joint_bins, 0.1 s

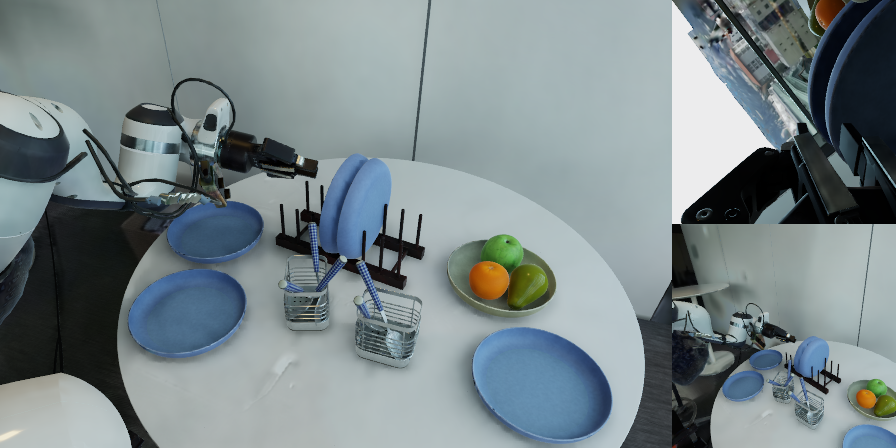R joints 56 80 -52 -58 -26 100 63, 729 125 232, 25 -95 -18, 56 29 -77, 30. Camera 10 -251 710, 73 33 -60, 41 -91 0

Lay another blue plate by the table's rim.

127 129 128 130 128 126 128 85
